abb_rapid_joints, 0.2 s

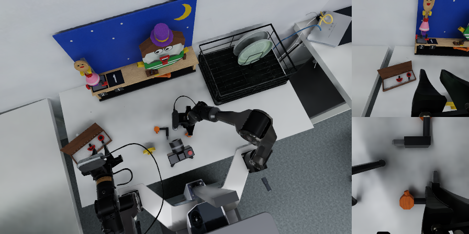R joints 38 107 -57 11 34 -45, 264 -53 15, 6 20 -98, 96 -26 1, 14. L joints 0 28 -32 4 36 -4, 214 307 264, 88 5 -46, 5 -100 -2, 35. Camera 23 72 1080, 26 -8 -96, -32 -95 0
T_ROB_R: MoveAbsJ [38.0,107.5,-57.5,11.4,33.7,-45.4], vmax, fine, tool0;
T_ROB_R: g_MoveTo 13.8;
T_ROB_L: MoveAbsJ [0.1,28.3,-32.1,4.1,35.6,-4.2], vmax, fine, tool0;
T_ROB_L: g_MoveTo 34.6;

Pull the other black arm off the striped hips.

T_ROB_R: g_MoveTo 35.8;
T_ROB_L: g_MoveTo 35.6;
